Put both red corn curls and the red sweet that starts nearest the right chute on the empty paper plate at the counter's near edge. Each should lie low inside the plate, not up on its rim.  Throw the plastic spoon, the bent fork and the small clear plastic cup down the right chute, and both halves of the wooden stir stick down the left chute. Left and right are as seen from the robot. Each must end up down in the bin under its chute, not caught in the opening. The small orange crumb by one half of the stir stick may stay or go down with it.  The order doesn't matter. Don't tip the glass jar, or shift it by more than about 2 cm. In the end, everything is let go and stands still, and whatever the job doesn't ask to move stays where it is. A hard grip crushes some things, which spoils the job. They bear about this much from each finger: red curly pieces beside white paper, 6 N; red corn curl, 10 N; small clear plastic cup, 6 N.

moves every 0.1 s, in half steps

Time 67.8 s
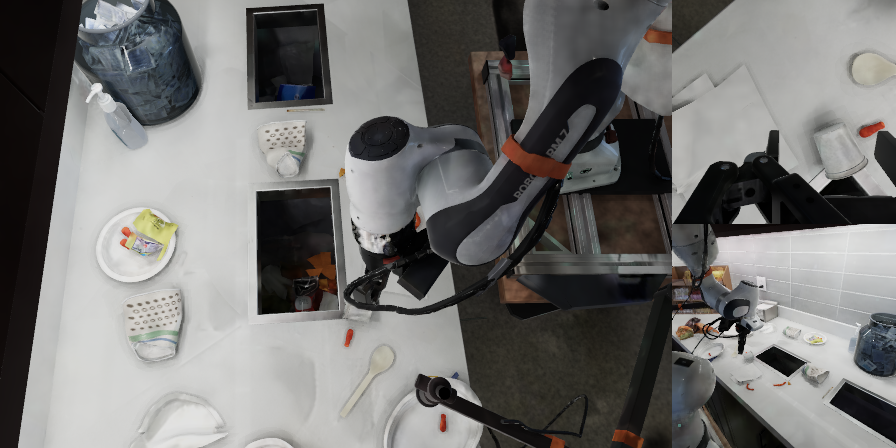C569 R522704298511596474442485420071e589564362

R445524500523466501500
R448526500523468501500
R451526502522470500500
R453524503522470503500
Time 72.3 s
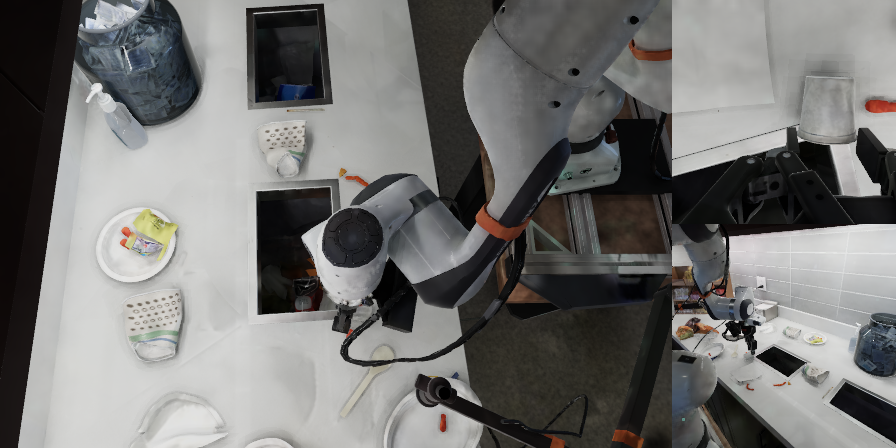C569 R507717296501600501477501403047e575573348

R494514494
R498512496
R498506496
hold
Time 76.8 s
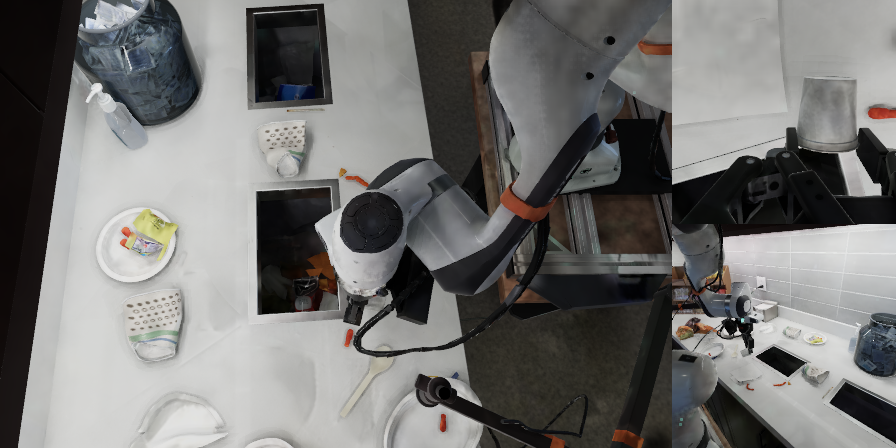C569 R512711298501600500475501403048e581569353

R493500496
R493500496
R495500497
R497500498
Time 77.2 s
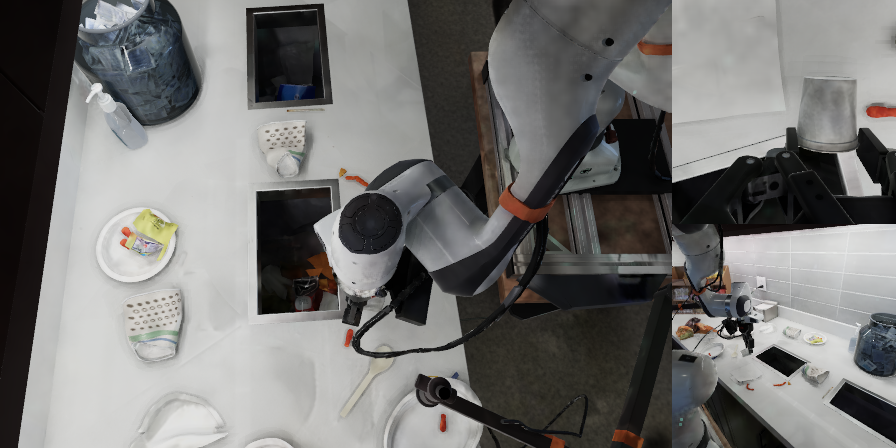C569 R511711298501600500475500403048e581569353

hold
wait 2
R507470533
R514442566
R528444592
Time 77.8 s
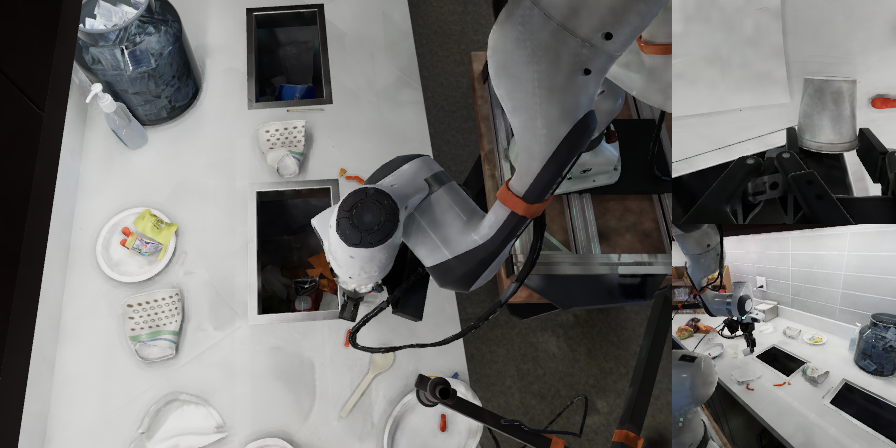C569 R510709301500600500474500403048e582568354

R546452609
R563468612
R559480589498494499500
R548486588498494499500
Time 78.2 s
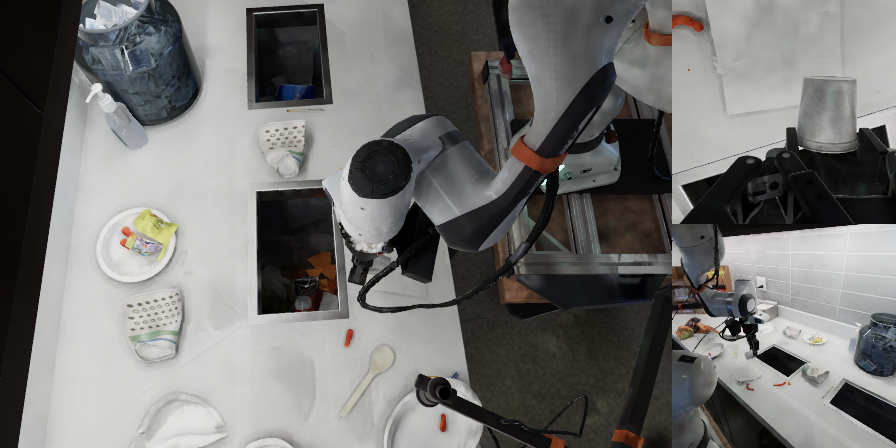C569 R515706314501600501473502404048e588564362

R534488591497494501500
R523492603496494502500
R517492585496494502500
R514490585496494502500
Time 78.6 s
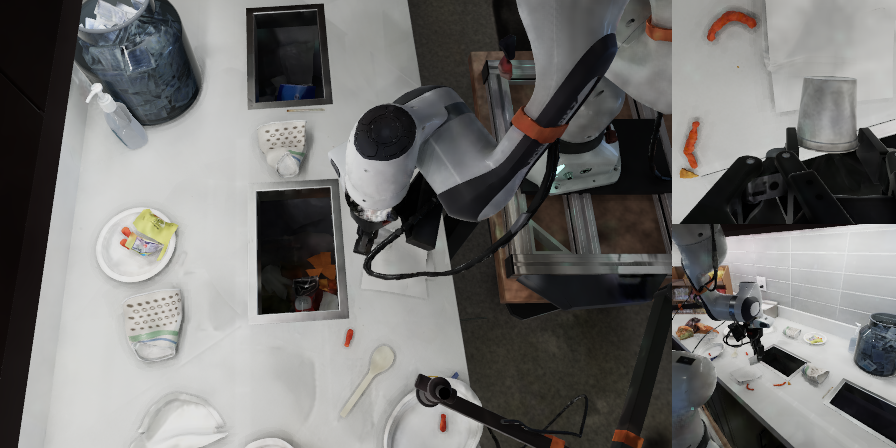C569 R516707326501600502473502404048e591562367

R511488586496494502500
R509488596496494502500
R508488579495496504500
R509488582495496504500
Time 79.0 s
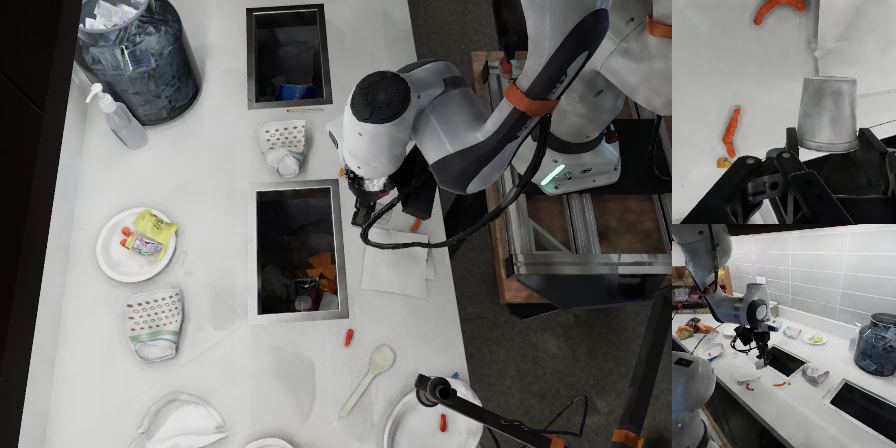C569 R516707338501600502473502404048e594562372

R509488585495494504500
R507488595496494502500
R509488578496494502500
R504490579496494502500
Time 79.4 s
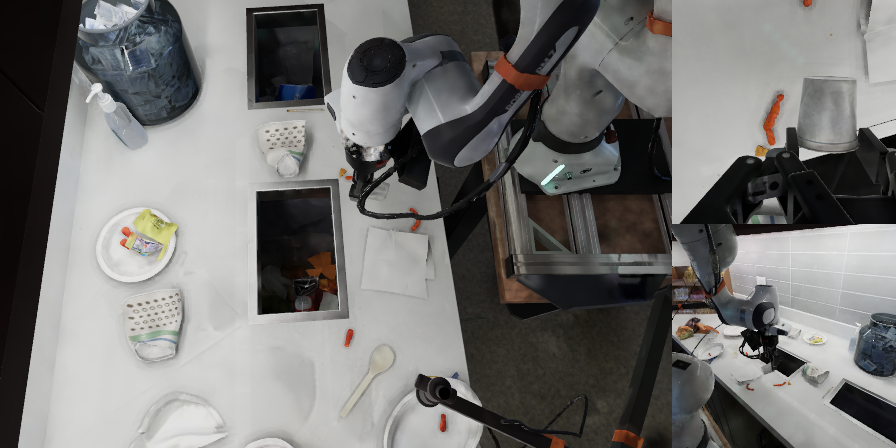C569 R515706350501600502473502404048e595561375

R501492579496494502500
R496494590496494502500
R498494573496494502500
R491496573496494502500
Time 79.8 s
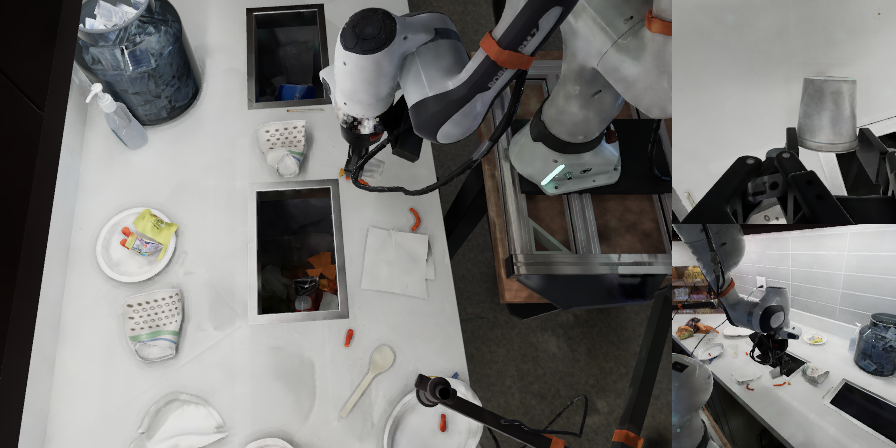C569 R513706362502600502473502404048e596561378

R484500573495494504500
R473502582496496502500
R475502567
R465508565
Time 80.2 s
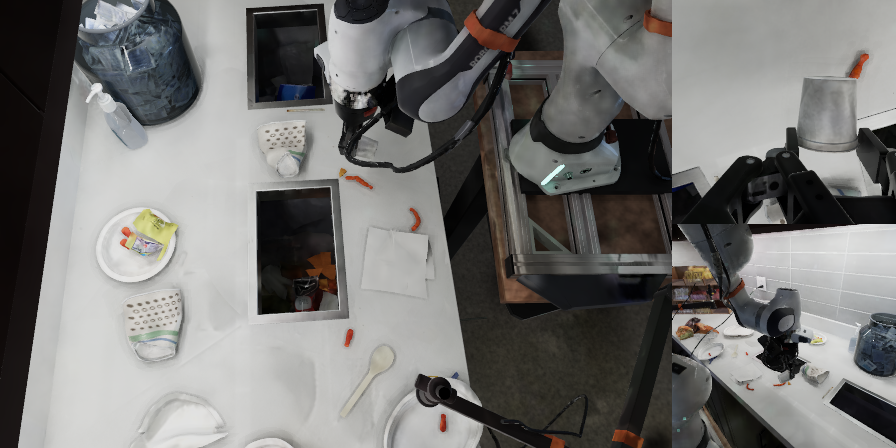C569 R510706373501600501474501403048e595561379

R458512565
R448518573
R456516560
R452518562
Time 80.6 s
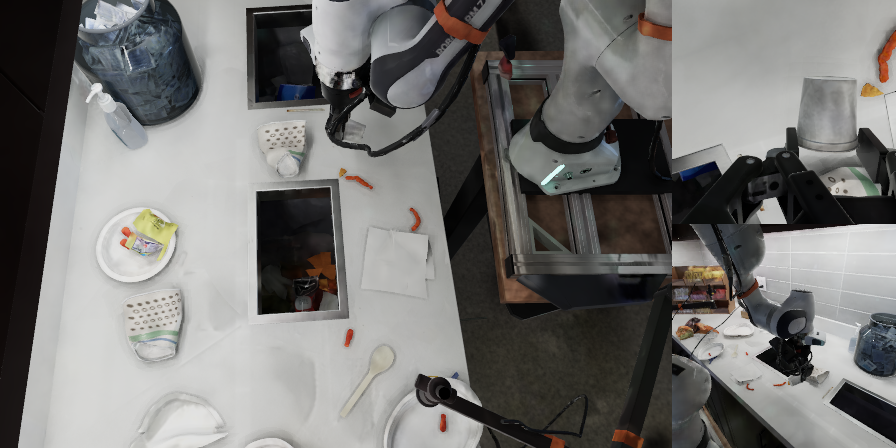C569 R504707382501600501474501403048e589563378

R449520564
R443520573
R454518560
R454518563
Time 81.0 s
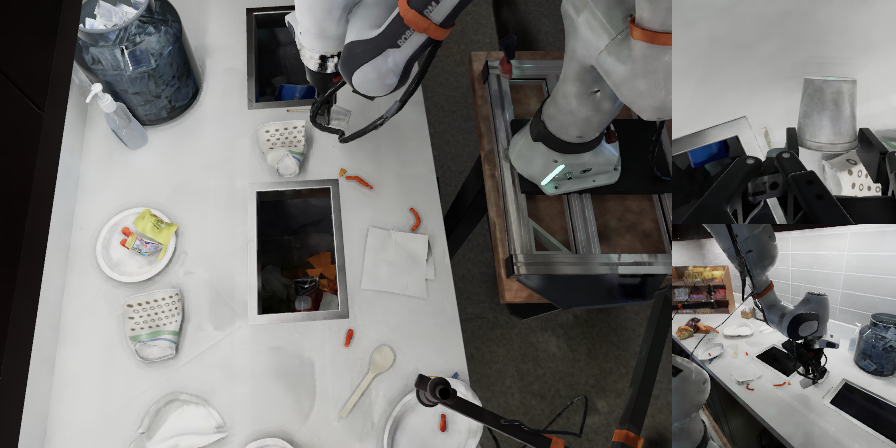C569 R497709392500600501474502403048e582565376

R451520564
R446520572
R457516558
R456518560
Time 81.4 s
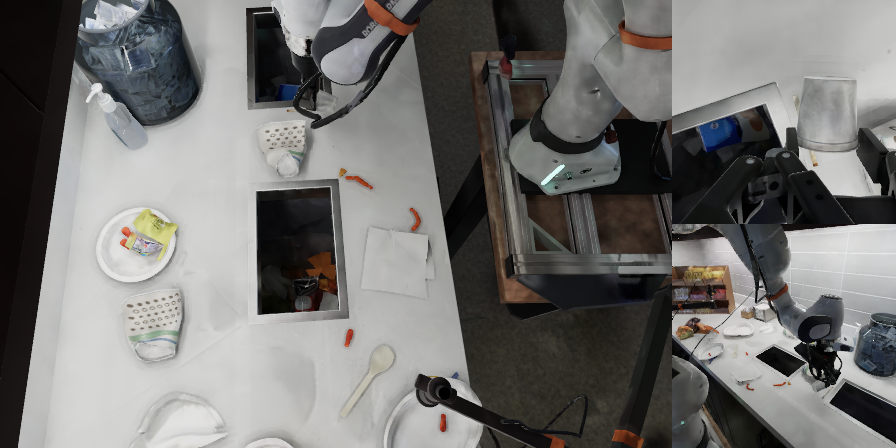C569 R490711402499600502474502403048e574568375

R455518562494496498500
R448518569494496498500
R458516554494496498500
R458518554494498498500
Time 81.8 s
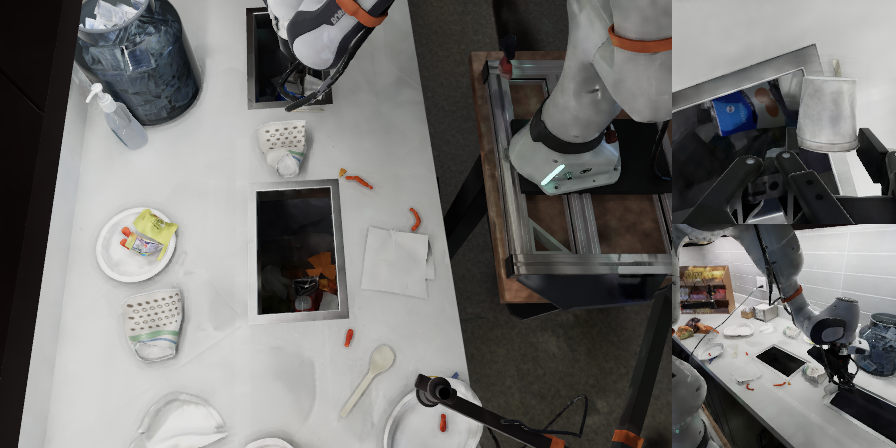C569 R484712412499600503474503403048e567572375

R453520553492498497500
R447520559492498497500
R455518547492496497500e453534529
R456518545491496499500e456534531
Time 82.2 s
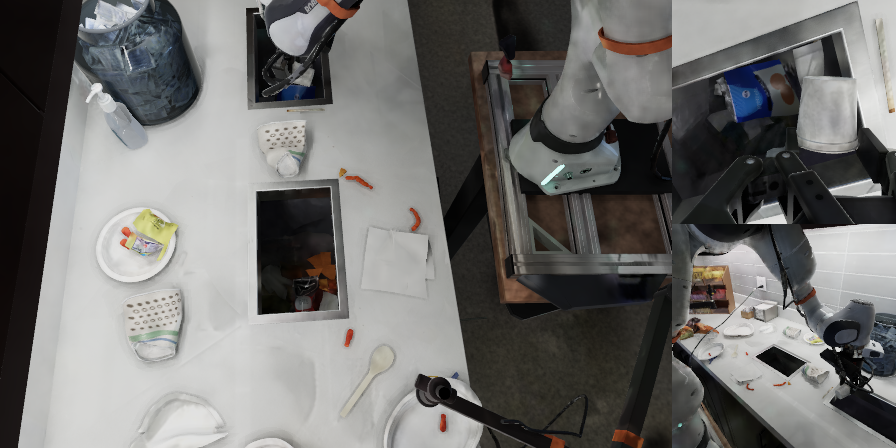C569 R477714421500600504474504403048e560576377

R462518537491496499500
R464514536491498499500
R467512529491498499500
R470512521490498501500
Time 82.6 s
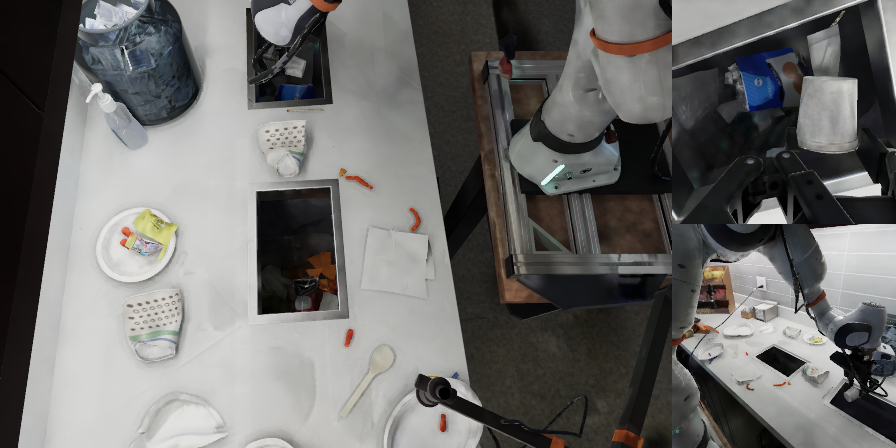C569 R473716428500600505474505403048e556580379

R474510514490498501500
R480510509488498500500
R484508506488498500500
R487506501488498500500
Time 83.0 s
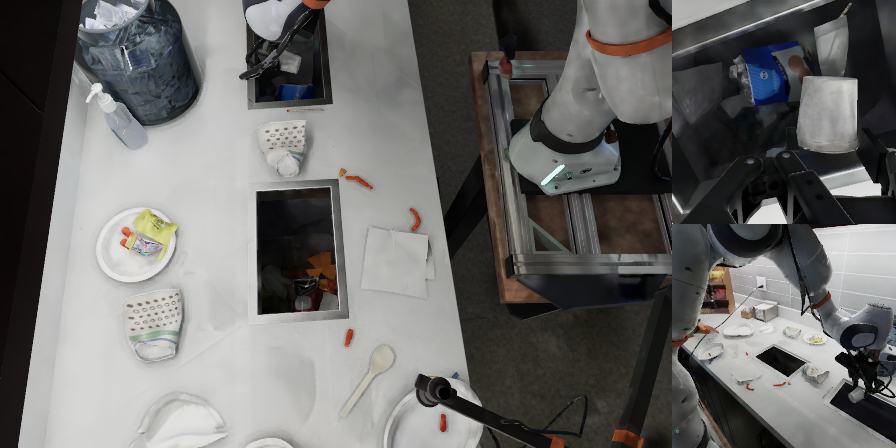C569 R470717431501600505474505403048e553582380

R489506502489496502500
R492506502489496502500
R492508502489498502500
R493506500490498501500
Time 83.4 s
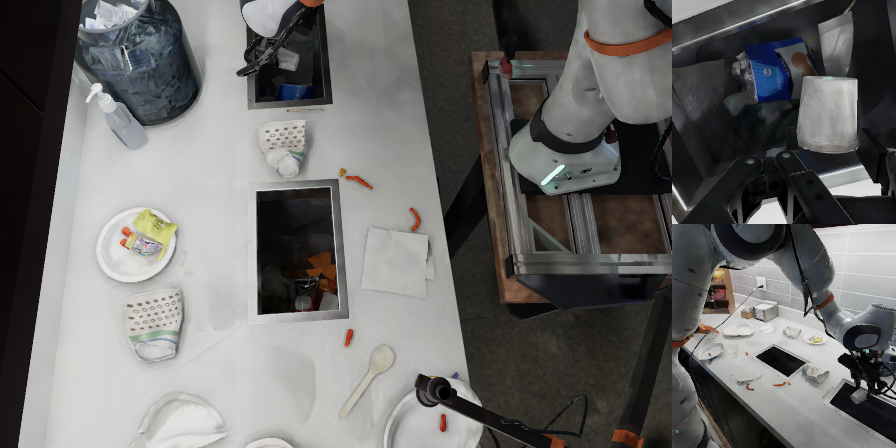C569 R469717433501600505475505403048e552583381

R493506496490498501500
R497504491490498501522
R498502489489498502522
R498502489489498502521
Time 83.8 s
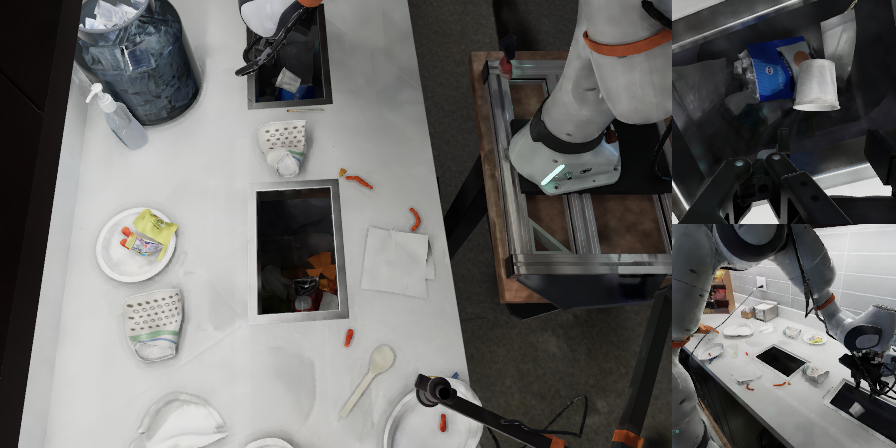C569 R469718434501600504475504403063e551584381

R498502489489498502512
R499500490490498501500
R501500496493498500500
hold
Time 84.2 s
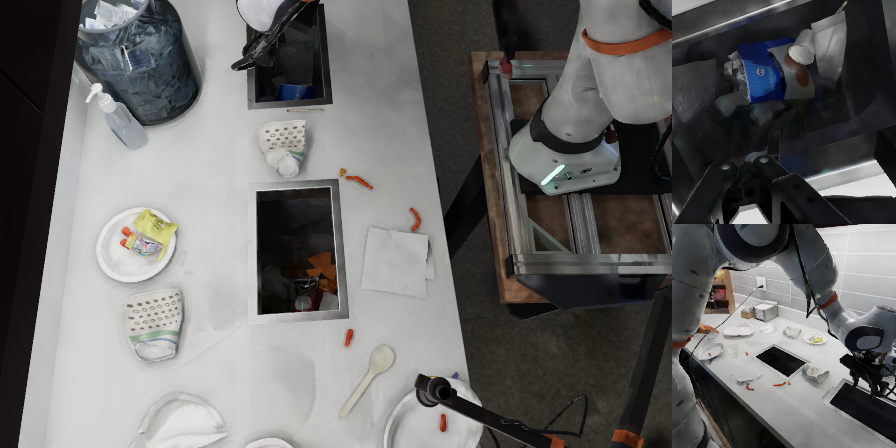C569 R469718433500600500476500403071e551584383

hold
hold
hold
hold
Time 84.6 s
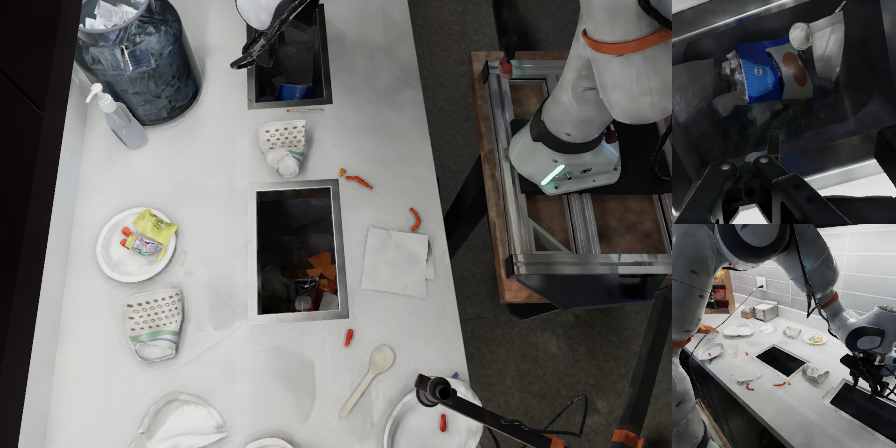C569 R469718432500600499476499403071e552584383

hold
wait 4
R520496477502494501460
R538494453502488501460
R557492430502480501460
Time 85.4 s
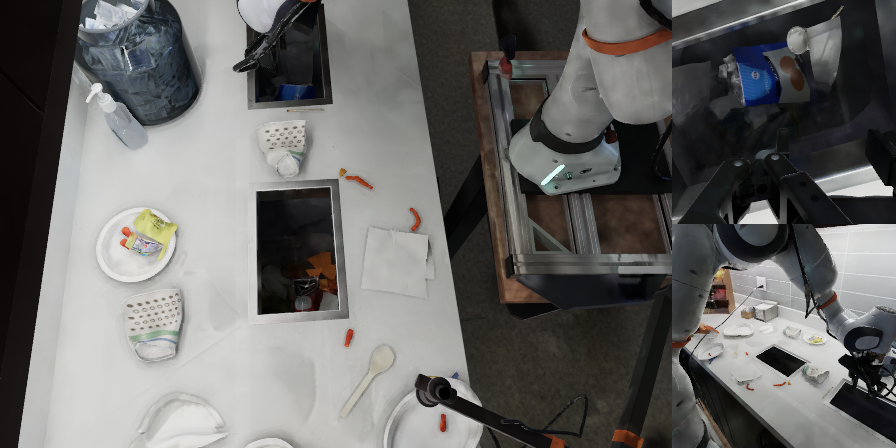C569 R470719430501600499478499402055e552583382

R554488435502482501460
R561484432503480502467
R565480433505478503476
R571480431507476504485
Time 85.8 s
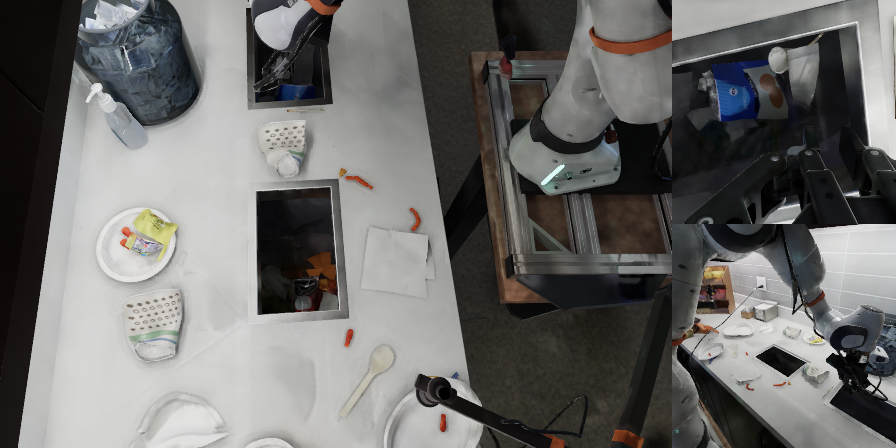C569 R477718420502600498487498401020e557579379

R564482439506480506494
R559482443504480505500
R552482453504482505500
R545482460504484505500
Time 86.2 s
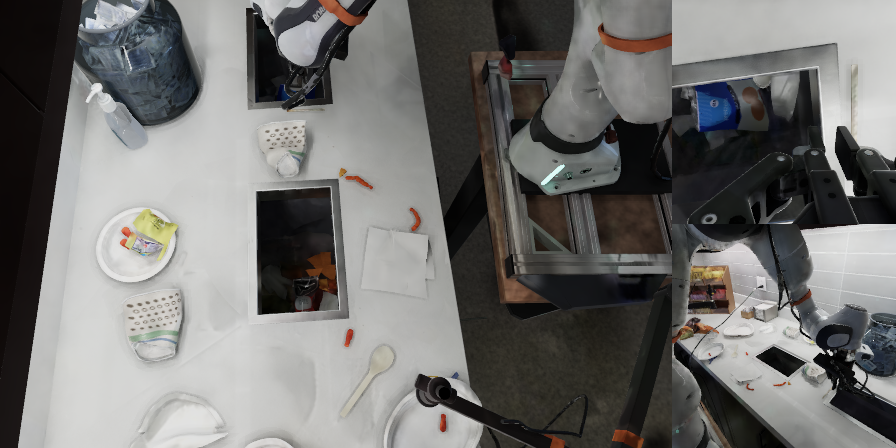C569 R484718411502600498494498400017e563574377

R539484466506486506500
R534486470506486506500
R530488476506488506500
R526488479504490505500
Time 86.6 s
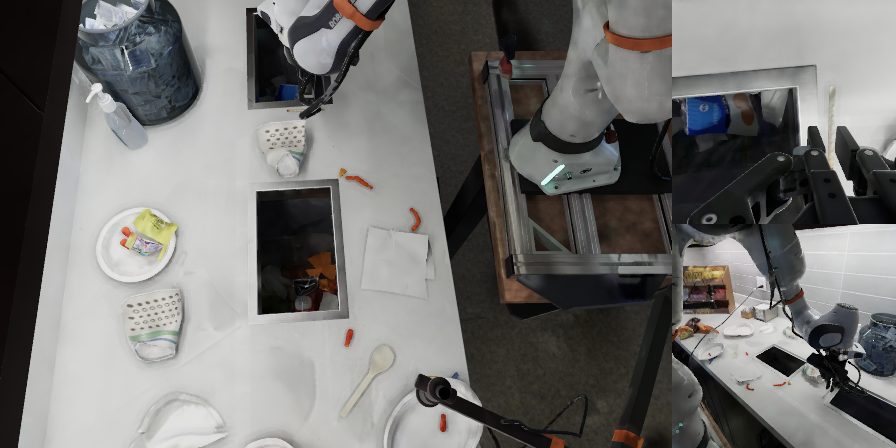C569 R488717407502600498499498400017e566572377

R522488481504490505500
R520488484506490506500
R520488484506490506500
R516490486506492506500
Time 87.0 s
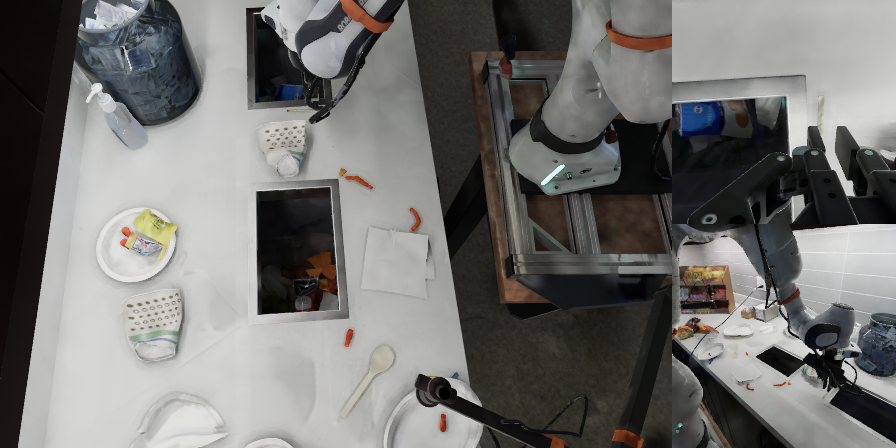C569 R490717405502600498502498400017e568571377

R514490490504494505500
R509490494504496505500
R507490497504496505500
R506492499507496504500
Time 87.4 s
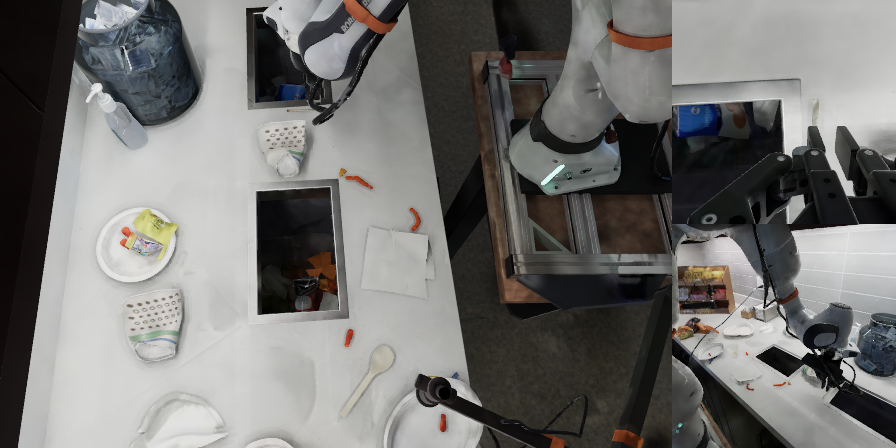C569 R491716404502600498502498400017e569570377

R506492499507496504500
R507492497505498503500
R504494498
R503496499
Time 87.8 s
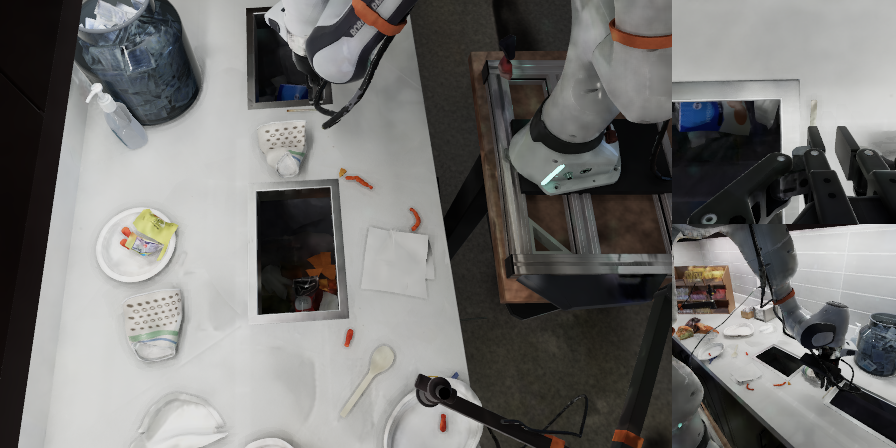C569 R491716404500600500505500400017e571570377

R501498503
R499500504
R499502504
hold
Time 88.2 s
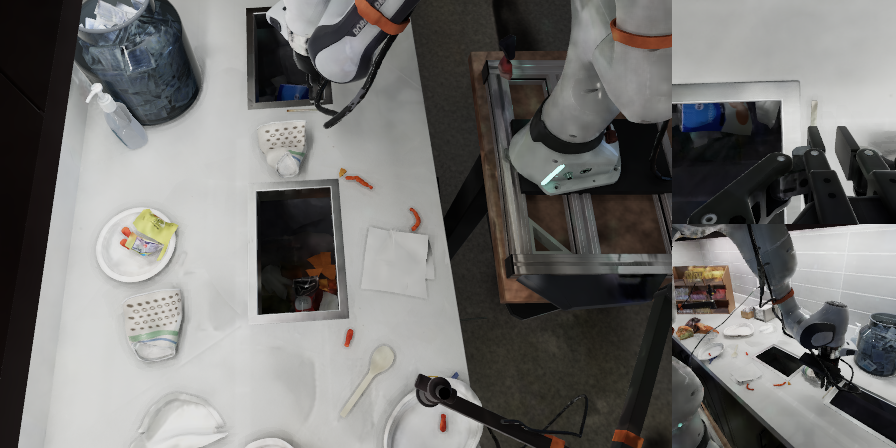C569 R492715404500600500504500400017e571569377

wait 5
R497520501
R497534501
R497546501
R497546498
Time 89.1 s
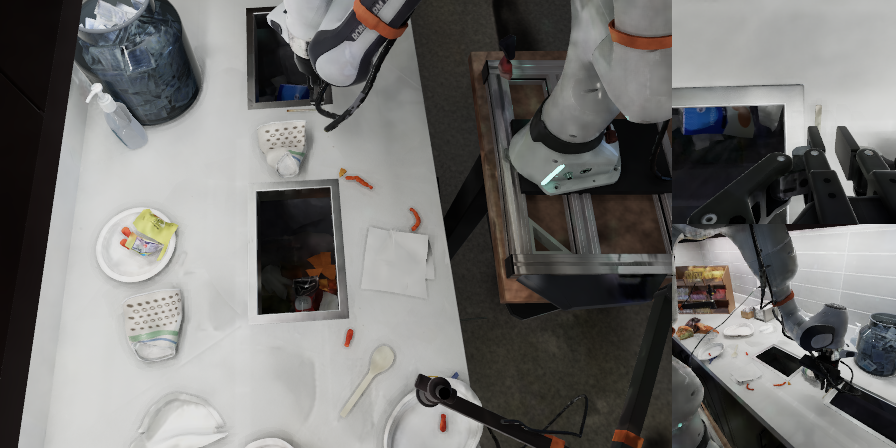C569 R492718404501600502504502400017e570570376

R495544497
R493538496
R492534497
R491528499
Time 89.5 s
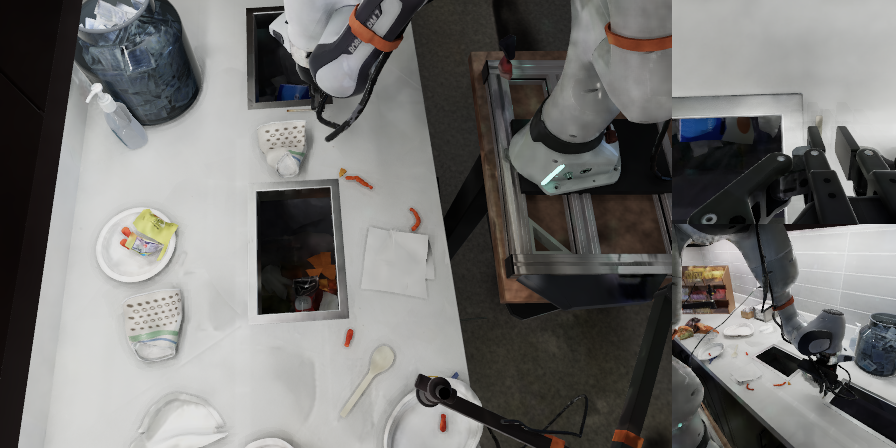C569 R493722404501600502503502400017e566572375

R490528501494498501500
R490528501494498501500
R487524501495498504500
R487522501
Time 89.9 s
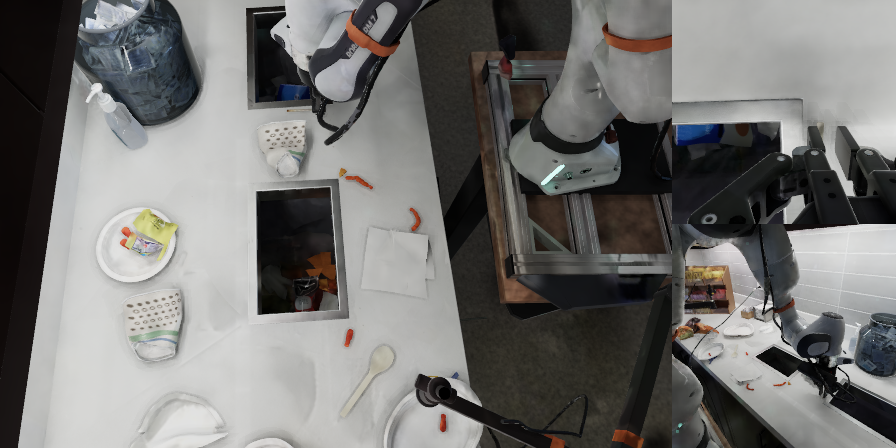C569 R493725404501600502503502400017e565573375

R487518501
R488514500
R490512501
R490510501
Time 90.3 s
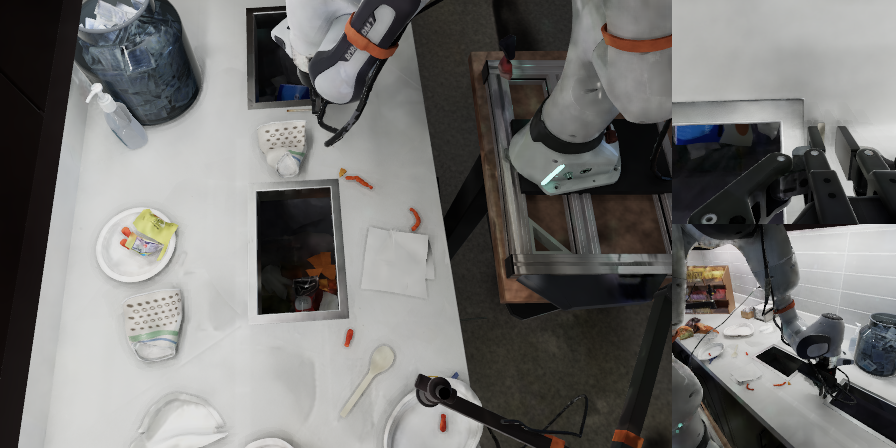C569 R493725404500600502503502400017e564574375

R490510501
R490508501
R492506502
R494506501
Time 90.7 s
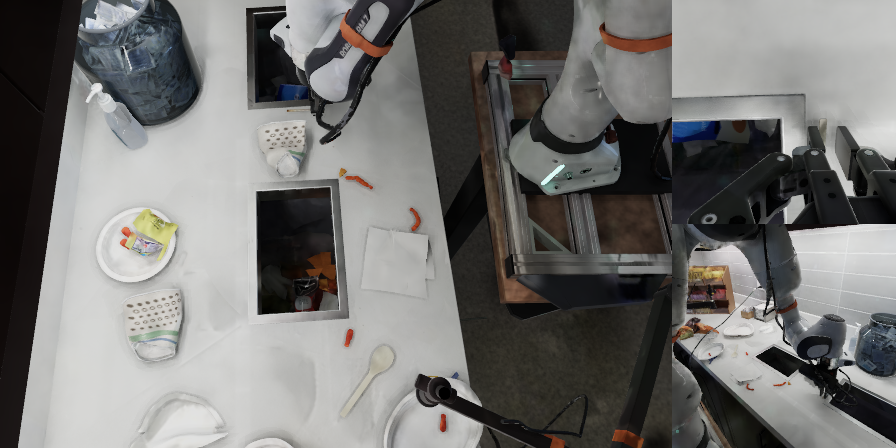C569 R492726404499600500504500400017e563574376

R498506499
R501506498
R501506498
R501506498
R501506498
R501506498
R501506498
R501506498
R501506498
R501506498
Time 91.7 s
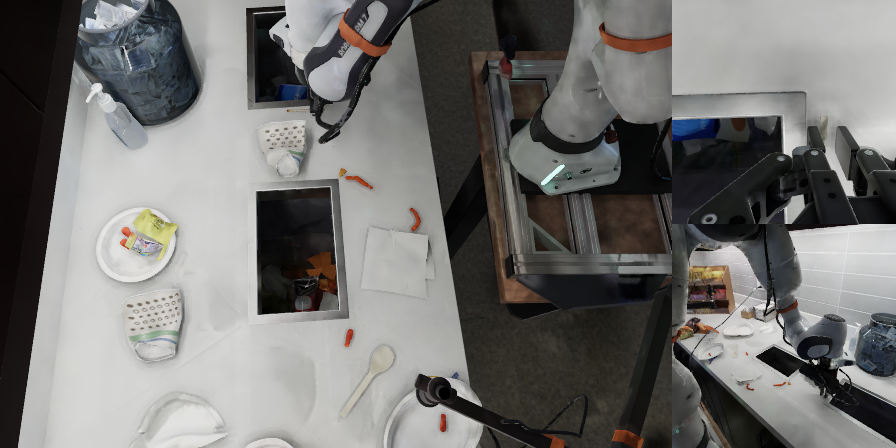C569 R491726404499600500504500400017e563574376

R501506498499500497483
R501506498499500497483
R501506498499500497485
R506500499499500497495
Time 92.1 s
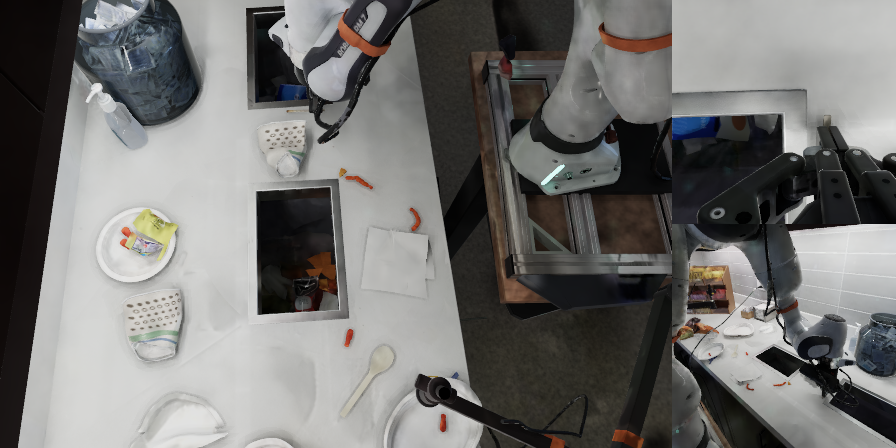C569 R491726404499600500504500400004e563575376

R506500499
R506500499
R506500499
R506500499
R506500499
R506500499
R506500499
R506484499
R506468499
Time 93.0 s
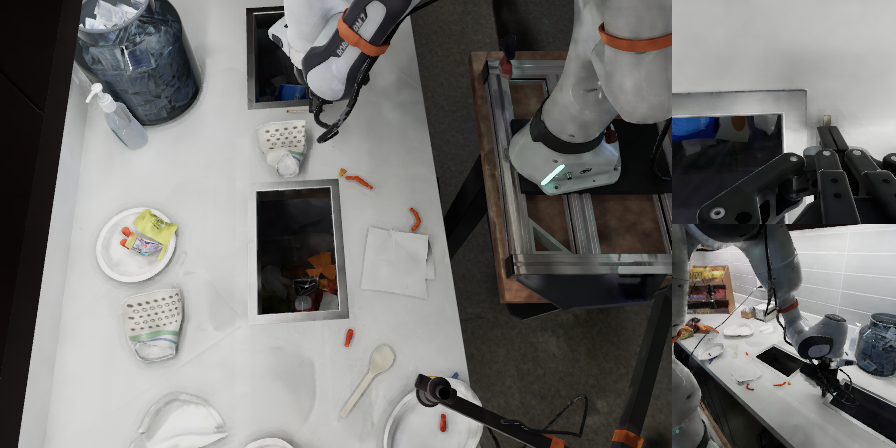C569 R491726404500600500504500400004e563574376

R513434487
R520400477
R516404475
R515420477
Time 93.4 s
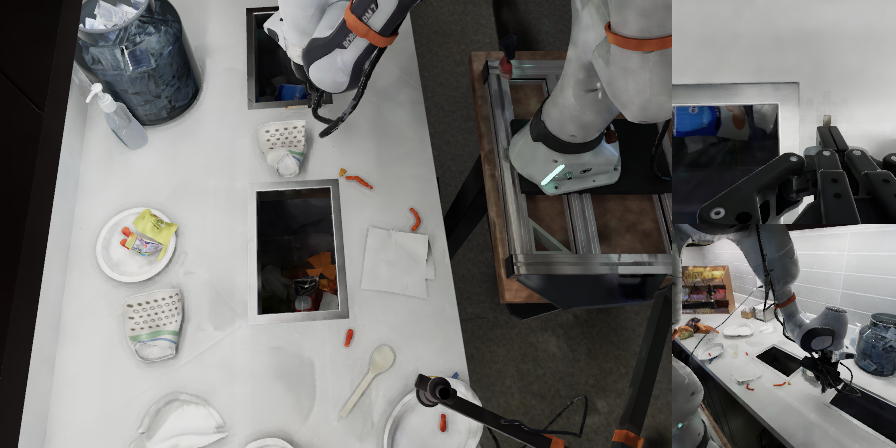C569 R491719403502600500505500400004e567572376

R520446484
R522466493
R516476494
R504478493
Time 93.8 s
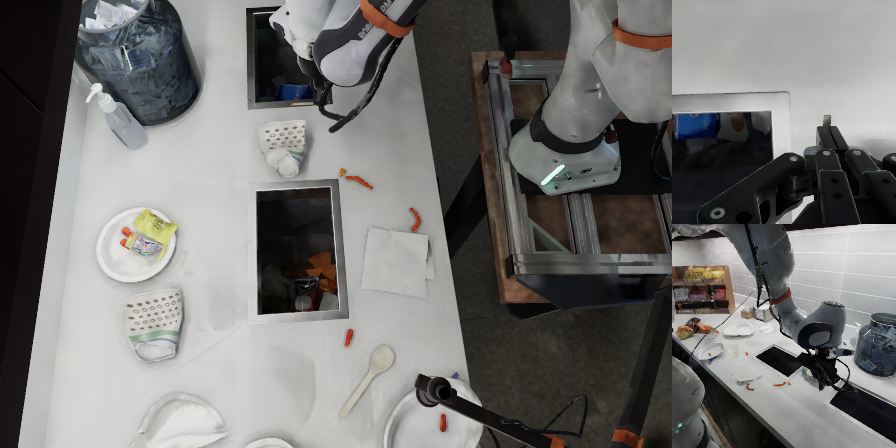C569 R494715401502600500504500400004e573569376

R496482495
R491488499
R492496502
R493502503
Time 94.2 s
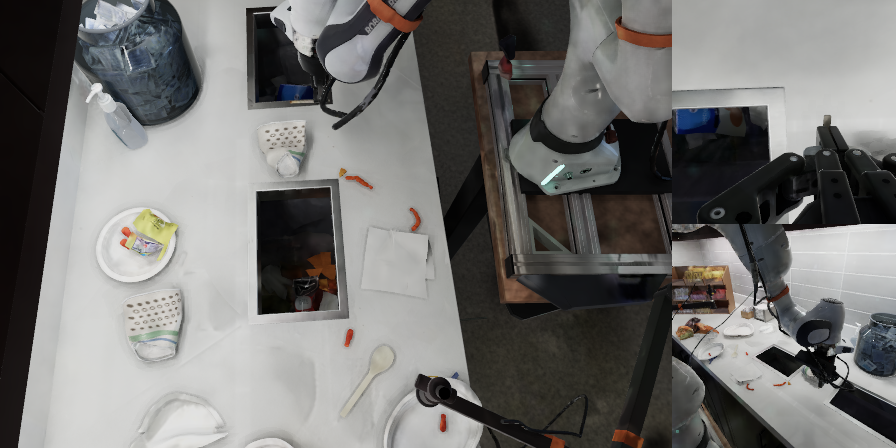C569 R494713401500600499504499400004e575567377

R496506502
R496506502
R496506502
R496506502
R496506502
R496506502
R496506502
R496504502
R493502503
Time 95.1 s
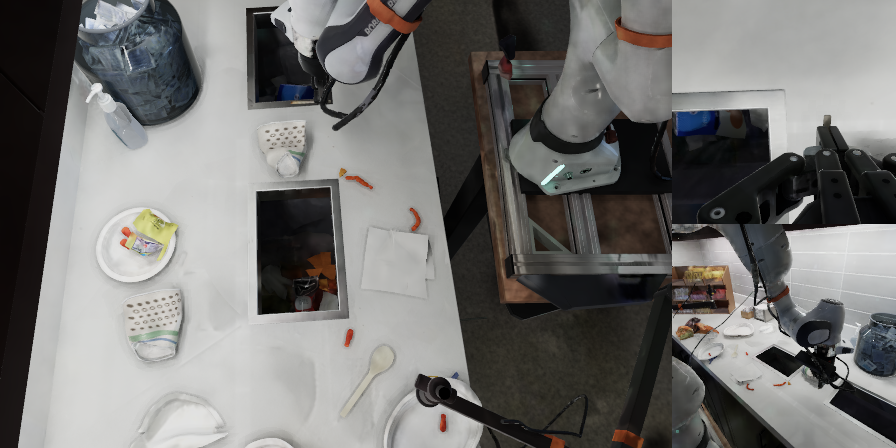C569 R494713401500600500504500400004e575568377

R493500503
R494500501
hold
hold
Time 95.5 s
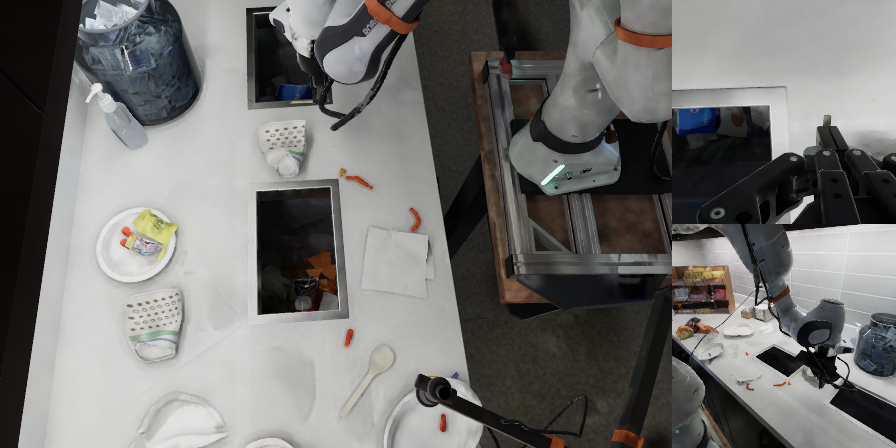C569 R493713401500600500504500400004e575568376

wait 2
R503486473500496500497
R508472448500494500497
R511458424500492500497
R514452404499492502497
R523452395497492501497
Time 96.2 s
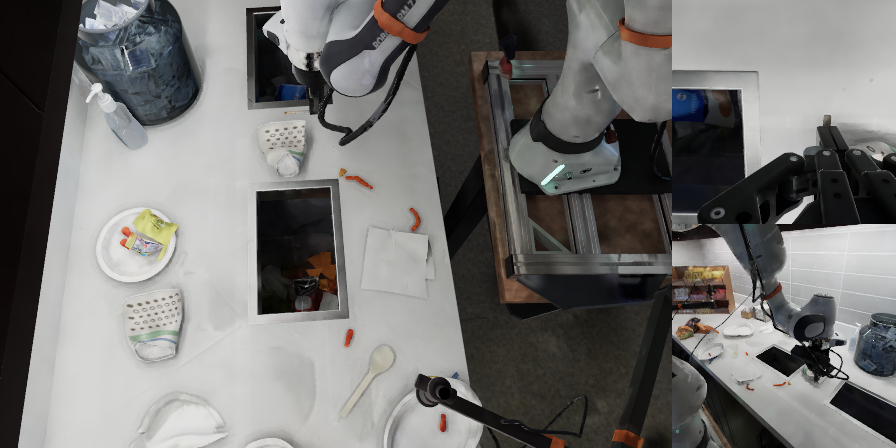C569 R491710392499600502509502400004e577567375

R529456397497492498497
R528468399497492498497
R523478398497492498497
R521486402498494496497
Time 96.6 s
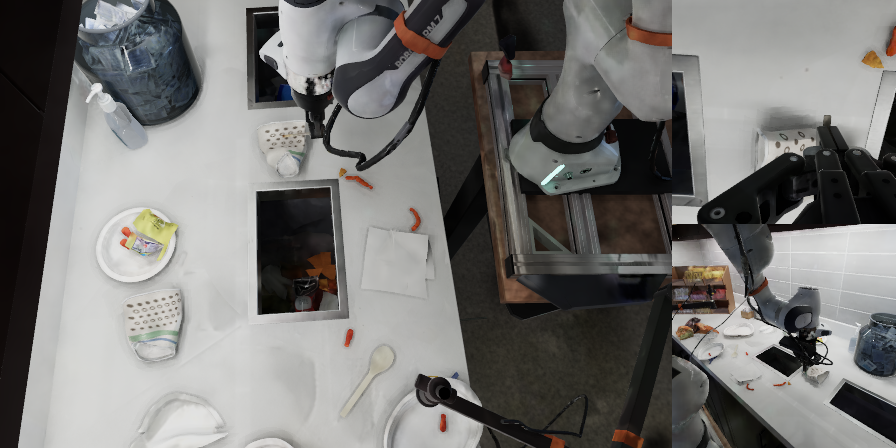C569 R492707376498600501514501401004e581565373

R515496403498494496497
R512504405499492497497
R505508408499492497497
R497518410499492497497
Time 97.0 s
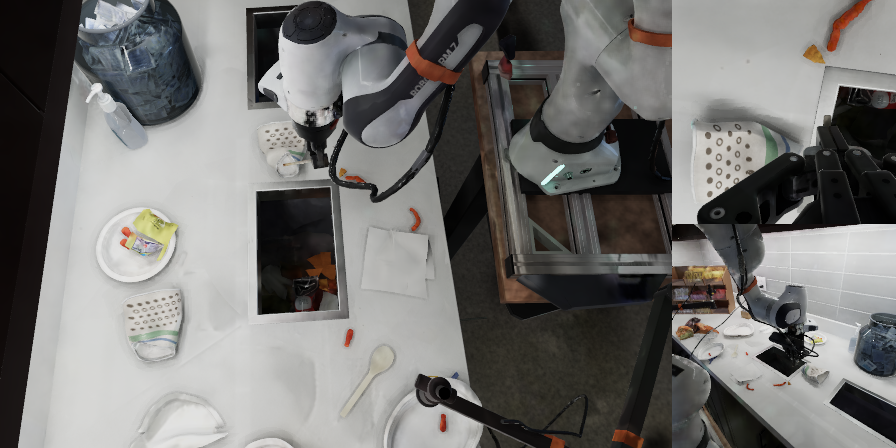C569 R492708362499600500519500402004e581565370

R489526410501494498497
R483532413501494498497
R484528437
R482528443
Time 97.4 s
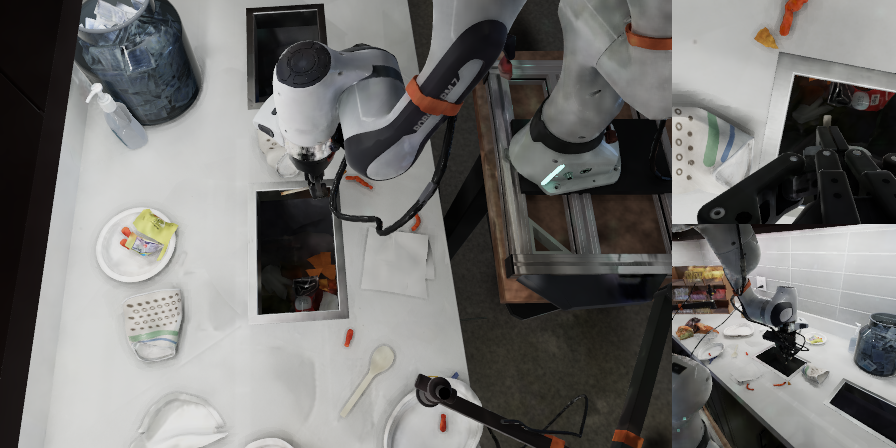C569 R491711350500600501524501403004e577567365

R482526450498500499497
R482522450
R486520452497500501497
R487518458
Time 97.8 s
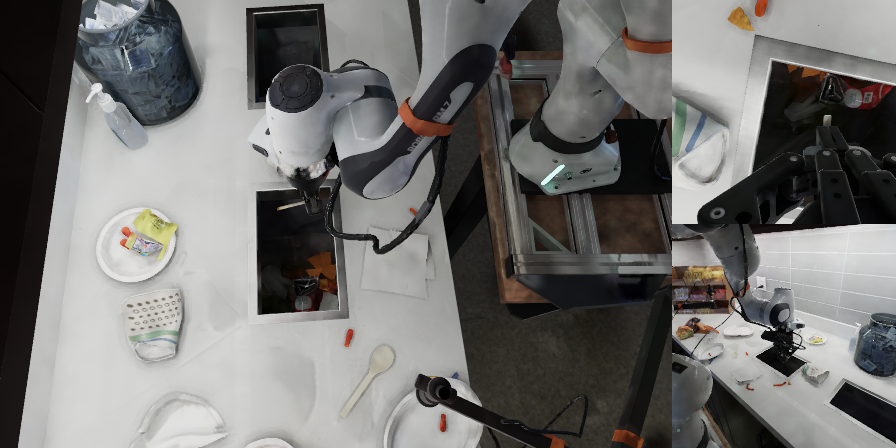C569 R489714344500600501526501403004e573570362

R490516465
R491512470497502501497
R493510474
R495508475
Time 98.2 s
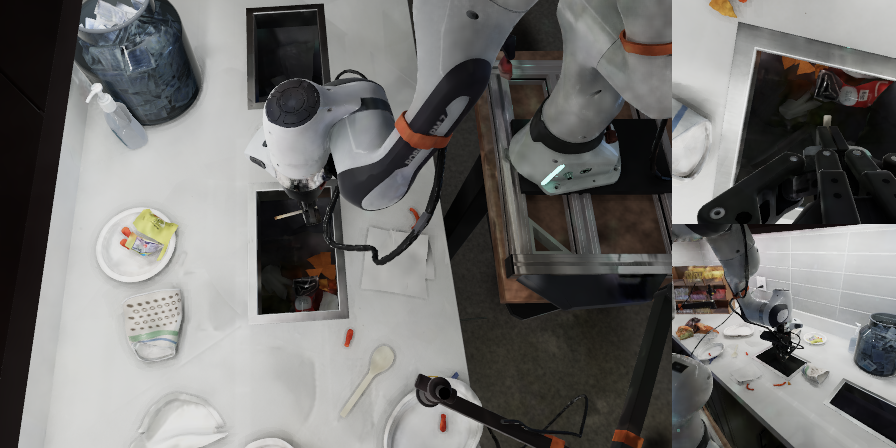C569 R488716341500600502527502404004e571571360

R496508473
R496506473
R497506479
R498504484
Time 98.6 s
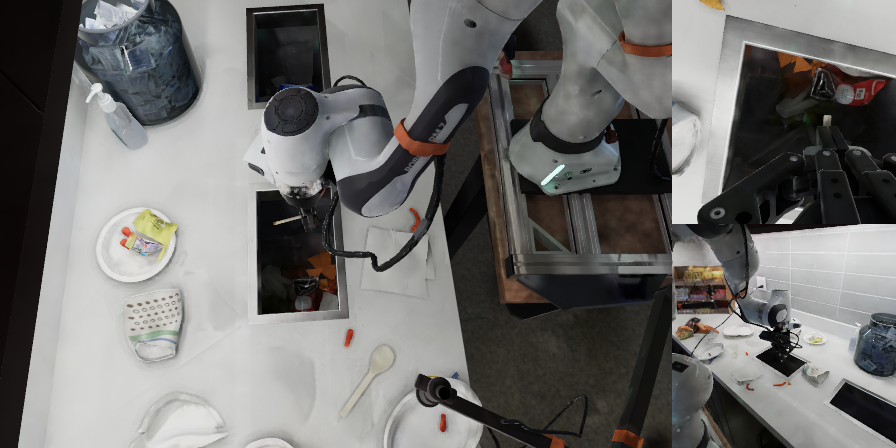C569 R488717338500600502527502404004e570572359

R500502488496504499527
R499500490496504499527
R501500491496504499525
R500500493497502501516
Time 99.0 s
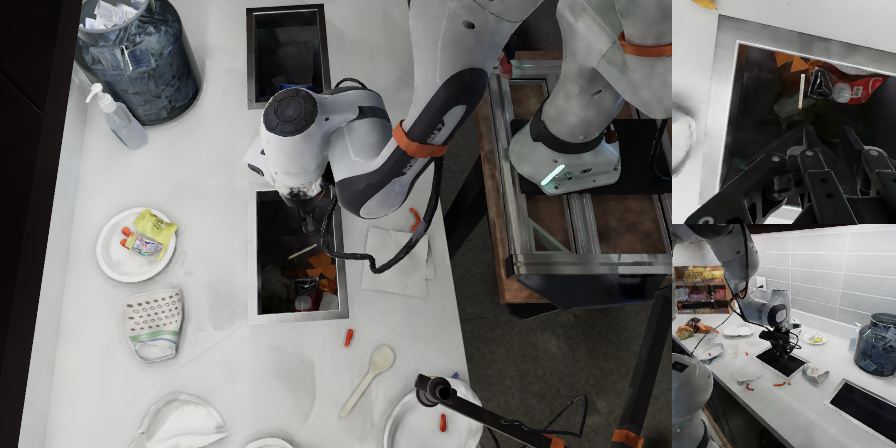C569 R487717337500600501526501403026e570572359

R501500496498502499508
hold
hold
hold
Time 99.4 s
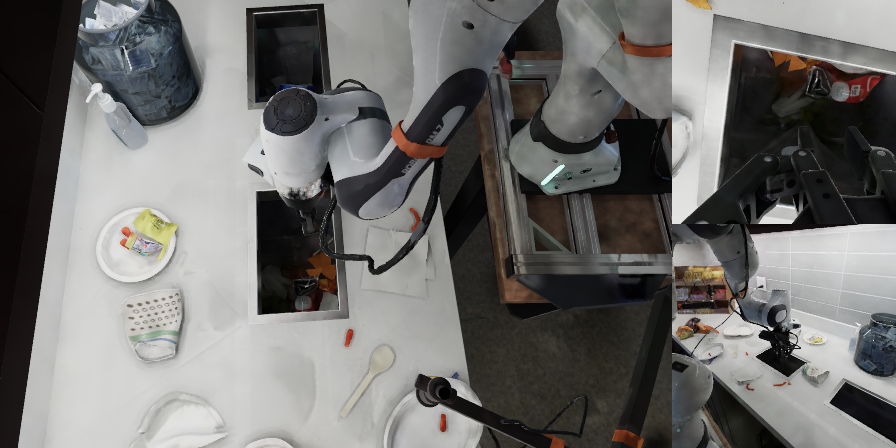C569 R487717337500600500525500403030e570572359

hold
hold
hold
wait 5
R513498473498492503500
